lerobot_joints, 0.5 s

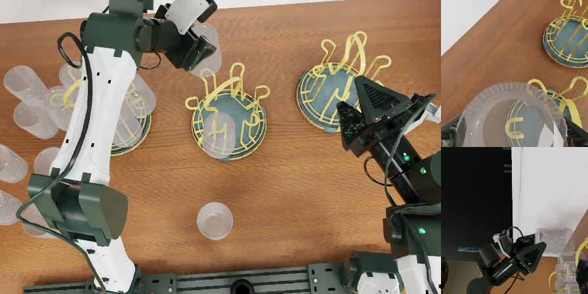R joints -8 39 33 8 -33 91, 285 -191 357, 90 43 4, 5 0 -100, 93. L joints -13 113 117 -57 30 32, 464 56 293, 41 -60 -68, -82 -57 1, 68. Camera 15 32 903, 34 0 -94, -6 -100 -2
{"right_j1.pos": -7.6, "right_j2.pos": 38.7, "right_j3.pos": 33.2, "right_j4.pos": 7.7, "right_j5.pos": -32.9, "right_j6.pos": 90.7, "right_grip.pos": 99, "left_j1.pos": -13.2, "left_j2.pos": 112.7, "left_j3.pos": 116.8, "left_j4.pos": -56.6, "left_j5.pos": 29.7, "left_j6.pos": 32.0, "left_grip.pos": 73}

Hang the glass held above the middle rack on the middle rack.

{"right_j1.pos": -9.9, "right_j2.pos": 38.4, "right_j3.pos": 31.2, "right_j4.pos": 6.5, "right_j5.pos": -35.3, "right_j6.pos": 89.8, "right_grip.pos": 99, "left_j1.pos": -13.8, "left_j2.pos": 112.2, "left_j3.pos": 113.9, "left_j4.pos": -55.9, "left_j5.pos": 29.3, "left_j6.pos": 34.3, "left_grip.pos": 29}
